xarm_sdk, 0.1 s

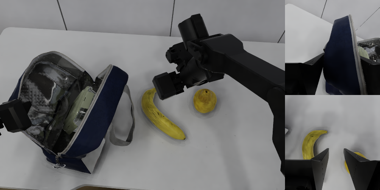R 416 -133 95, 36 18 -91, 47 -88 1, 32. L 271 261 164, 82 -28 -49, -3 -89 46, 51. Camera -32 -49 673, 57 3 -82, 6 -100 0
right.set_servo_cartesian([416.2, -133.1, 94.6, 179.5, -23.9, 28.1])
right.set_gripper_position(312)
left.set_servo_cartesian([270.9, 260.6, 164.5, 137.1, -47.7, 32.6])
left.set_gripper_position(501)

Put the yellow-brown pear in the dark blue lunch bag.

right.set_servo_cartesian([403.3, -156.9, 120.1, 179.8, -23.5, 26.9])
right.set_gripper_position(691)
left.set_servo_cartesian([270.9, 260.7, 164.5, 137.2, -47.8, 32.5])
left.set_gripper_position(427)
